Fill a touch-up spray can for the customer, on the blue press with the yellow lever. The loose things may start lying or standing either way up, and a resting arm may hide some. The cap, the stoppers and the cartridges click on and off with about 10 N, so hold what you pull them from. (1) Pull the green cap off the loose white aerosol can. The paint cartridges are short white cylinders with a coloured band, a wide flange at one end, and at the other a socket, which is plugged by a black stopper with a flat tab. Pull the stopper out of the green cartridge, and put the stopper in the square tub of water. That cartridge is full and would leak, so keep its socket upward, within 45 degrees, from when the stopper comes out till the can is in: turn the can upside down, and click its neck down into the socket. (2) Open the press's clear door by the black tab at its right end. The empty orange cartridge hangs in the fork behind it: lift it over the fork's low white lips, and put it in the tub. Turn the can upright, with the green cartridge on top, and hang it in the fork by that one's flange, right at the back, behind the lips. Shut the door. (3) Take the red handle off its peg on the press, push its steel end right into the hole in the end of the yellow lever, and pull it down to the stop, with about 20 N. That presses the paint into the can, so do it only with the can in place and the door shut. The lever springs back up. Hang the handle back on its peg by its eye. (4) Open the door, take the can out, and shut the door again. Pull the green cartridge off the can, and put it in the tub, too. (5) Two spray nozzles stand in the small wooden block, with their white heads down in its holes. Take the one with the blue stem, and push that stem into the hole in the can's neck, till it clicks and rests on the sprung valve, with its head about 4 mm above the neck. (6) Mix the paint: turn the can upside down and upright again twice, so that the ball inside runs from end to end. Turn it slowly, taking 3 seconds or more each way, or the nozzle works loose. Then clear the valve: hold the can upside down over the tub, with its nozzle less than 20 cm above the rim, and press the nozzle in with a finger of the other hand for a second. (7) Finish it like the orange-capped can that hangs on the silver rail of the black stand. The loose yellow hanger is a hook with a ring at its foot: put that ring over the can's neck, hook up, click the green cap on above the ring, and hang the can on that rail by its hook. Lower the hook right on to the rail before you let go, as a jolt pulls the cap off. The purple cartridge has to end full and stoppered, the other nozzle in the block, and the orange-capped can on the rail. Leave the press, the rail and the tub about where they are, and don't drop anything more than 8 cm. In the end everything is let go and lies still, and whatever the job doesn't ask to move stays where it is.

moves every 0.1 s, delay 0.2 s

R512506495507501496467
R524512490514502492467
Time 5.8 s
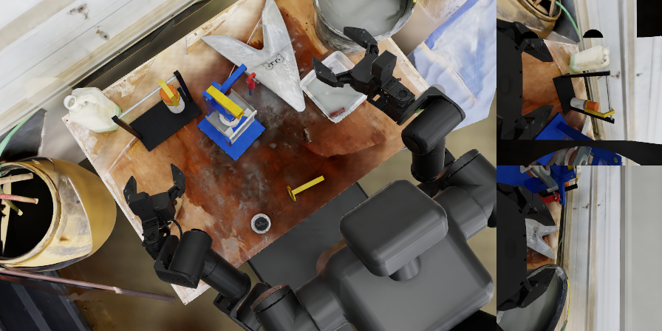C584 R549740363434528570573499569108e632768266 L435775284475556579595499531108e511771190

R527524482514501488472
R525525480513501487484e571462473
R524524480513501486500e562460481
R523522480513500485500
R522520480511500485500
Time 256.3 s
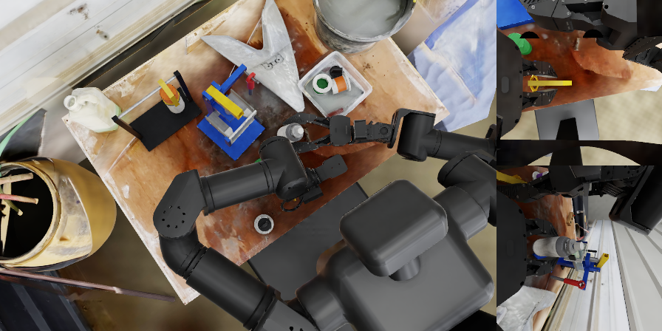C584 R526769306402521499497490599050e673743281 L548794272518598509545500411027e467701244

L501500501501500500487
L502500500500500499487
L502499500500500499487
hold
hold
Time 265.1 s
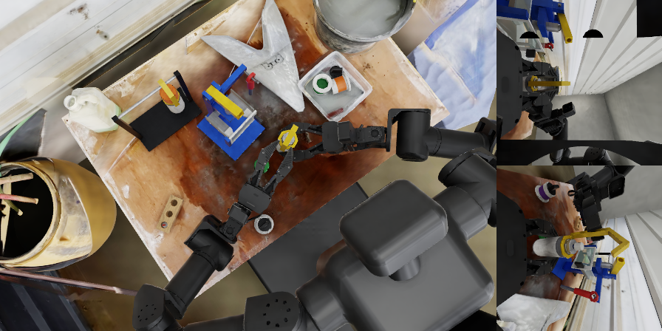C584 R524774299408539496497502600050e669745286 L525743293548475584587501451030e456727182

L480503472496499501500
L479503474496498502500
R489501492 L479504475496499502540
R479502484500498500490 L478506475495499501540
R474500480499497501490 L478506475495498502534
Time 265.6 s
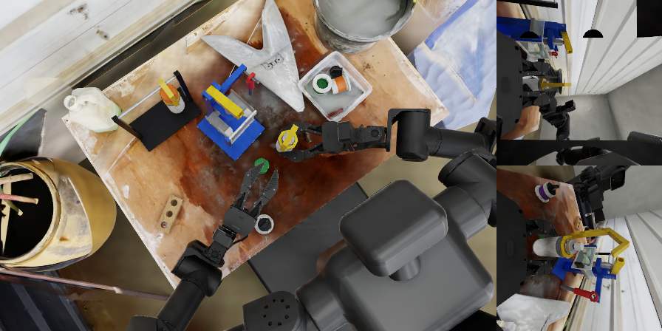C584 R524775299408540496497501600050e668746286 L516744279548480586588501452035e456718169

R473501481500497500490 L480508476496498502516
R471502478 L480510478496499502507
R469500477500498501490 L479513478494499502500
R480500483 L485508486496498501500
R480501485500498500490 L486510486497498502500
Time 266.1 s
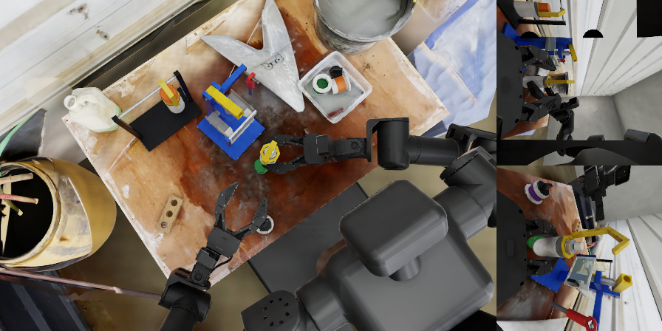C584 R511776289409541493493501600050e656755285 L505748266547489588588501453073e459709159

R475505482500497499490 L483515482496499502500
R470502477500497500490 L478519480494498502500
R480501485 L486512487496498502500
R480504484500498501490 L487514488496498502500
R476510482500498500490 L484519486495499502500
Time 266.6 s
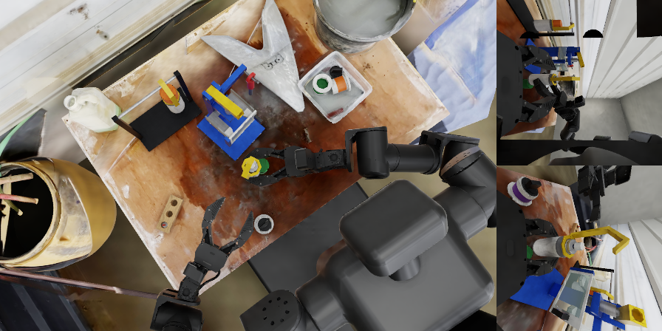C584 R499778280409541490489501599050e642762284 L497754258545497589590500455074e461705154

R472511477499497500490 L480524483494498503500
R481506485 L487515489496499502500
R486514489 L495507496
R486525490500499500490 L499502500
R488531488
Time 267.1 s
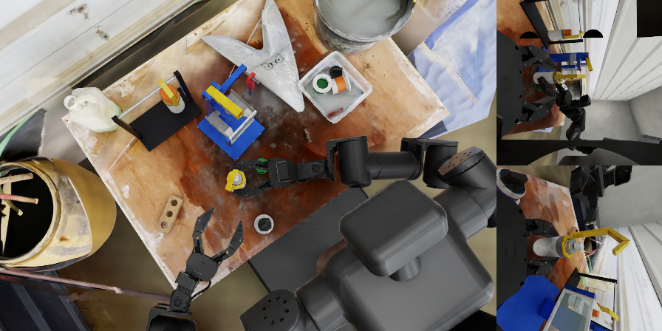C584 R489783273410541487487501599050e633765282 L490762252543504590590500457074e462703152

R493522493
R497515496
R499509498
R500507497
R500503498e501499504
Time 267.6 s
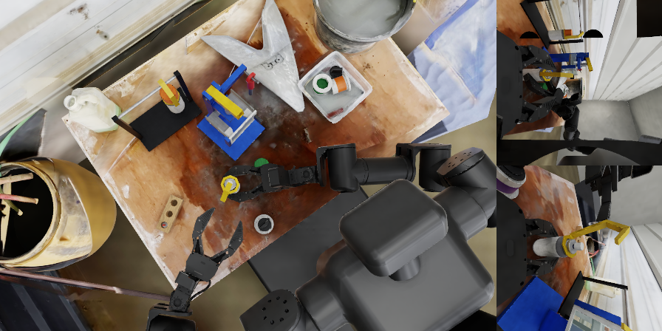C584 R485794270410542487486501599050e630766280 L490762252543504590590500457074e462704152

R501502498e501499504
R501502499500499500521
R501502499500499500521
R501502499500500500518
R501503500500500499508
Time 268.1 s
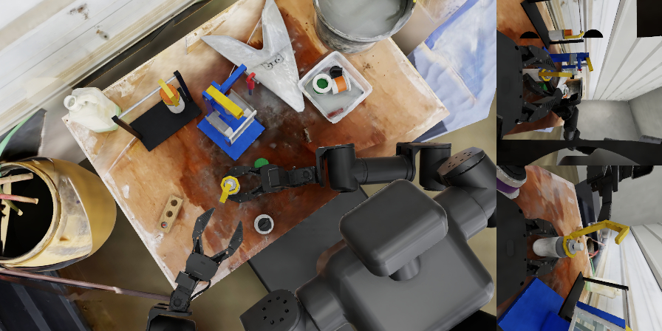C584 R485794270410541486485501599056e630766281 L490762252543505590590500457074e462704152

R501503499
R501503499
hold
R501502499
R501502499 L493512495498499501500
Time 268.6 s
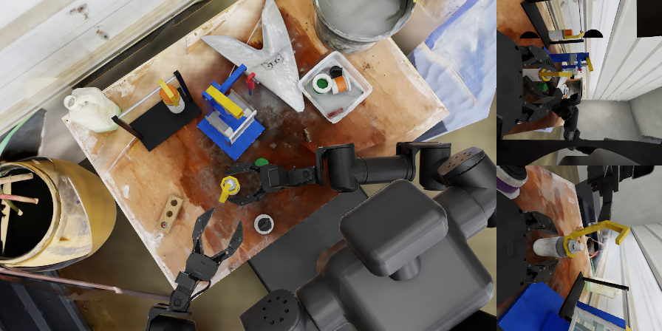C584 R485795270410541486485501599069e630766281 L490762252543505590590500457074e462704152

R500502499 L486524490495498502500
R505498500 L486527491495498502500
R509495500 L490524494496499502500
R518490502 L493524498496499502500
R525486504 L493525500496499502500
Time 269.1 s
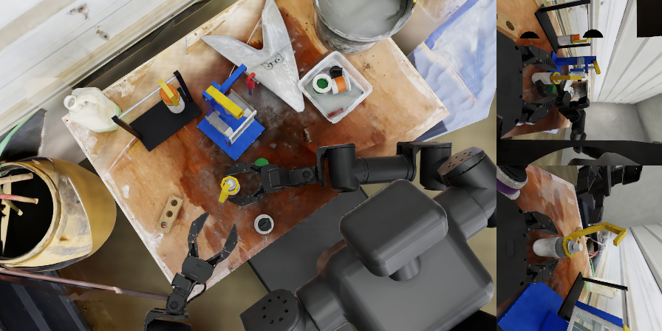C584 R485794270410541486485501599069e630765281 L486770249541510591591500459074e461705153

R530485506500501500506 L497522503497500501500
R533487507500502501506 L499518504
R534490507 L499516505498499501500
R535497509500503501500 L500515506
R535503512500505502500 L503514508
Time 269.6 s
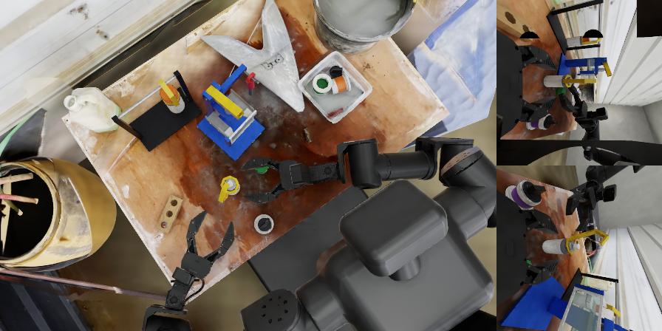C584 R499785272409539487486501599073e644761283 L483782251539516591592500461074e459711158

R537510511499505501500 L504513509
R525508507500503501500 L502508505
R524512508500504501500 L503507506499500500500
R527513512500505502500 L504507508
R529518511499505501500 L505506510
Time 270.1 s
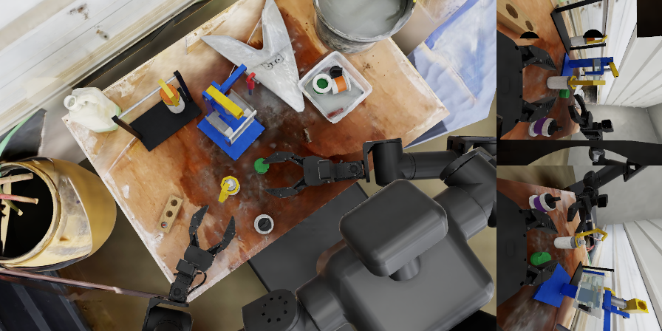C584 R513785278406534494493500600074e661753282 L483788254538518591592500461074e459716162

R524515509499504501500 L504504509
R515511505 L501502505
R505512505500502500500 L502502505
R499512507500503501500e497506489 L503502507
R498514506500503501500 L504501508
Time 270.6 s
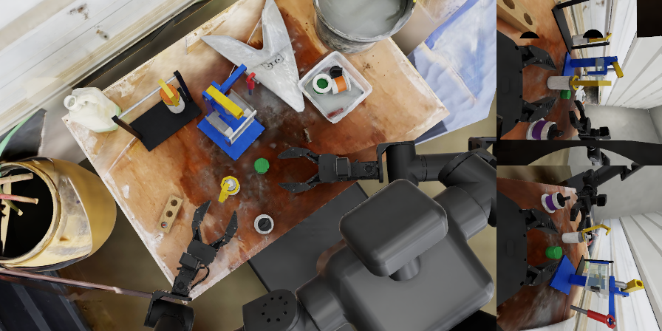C584 R523789282405531499499500600074e669747281 L485791258538518591592499462074e458719164

R498510505 L503500506
R499509504499502500500 L503500505
R499507504 L503500505
R499507503500502501500 L503500505
R498508503 L502500505
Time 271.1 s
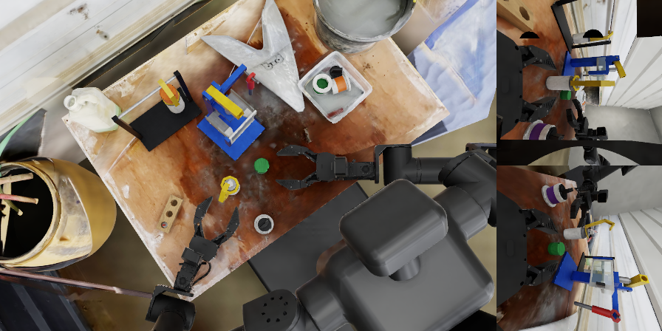C584 R522793285404529503503500600074e667750277 L486792261538519591592499462074e458720166

R499507502 L502500504
R499504501 L501499502
hold
hold
hold
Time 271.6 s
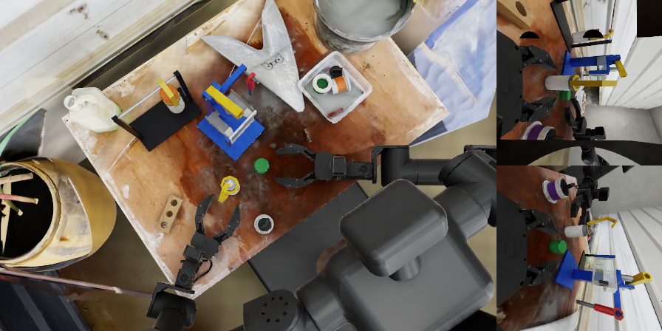C584 R521795286404528505505500600074e666751276 L487793262538518591592499462074e458721167

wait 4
R491503501 L504501510500500501500
R483505501 L507502518500499501500
R483503501 L508499517
R486503501 L507500513
R488504501 L505502511
R490503501 L505501510
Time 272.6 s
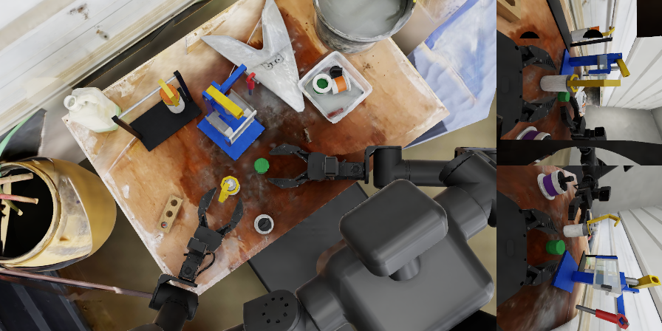C584 R516797286404528505505500600074e661755275 L489794268537519591593500462074e457722169

R492502501 L504501508
R493502501 L504501508
R493502501 L504501507
R493502501 L504501507
R493502501 L503501506
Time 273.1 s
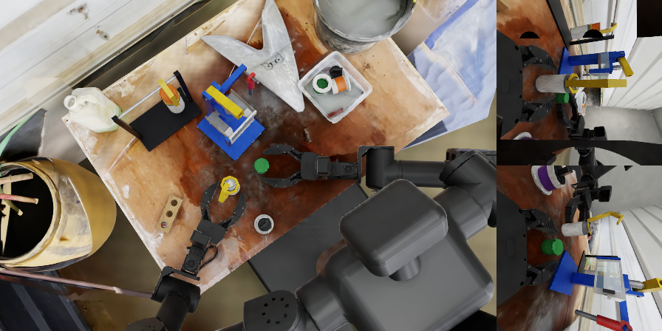C584 R511798287404528505505500600074e657757274 L490794272537519591593500462074e457724171

R496502500 L502500505
R499501500500501500460 L501500502500500500460
R500501500500501500460 L501500501500500500460
R500501500500500500460 L501499500500500500460
R501501499500500500460 L501499500500500500460
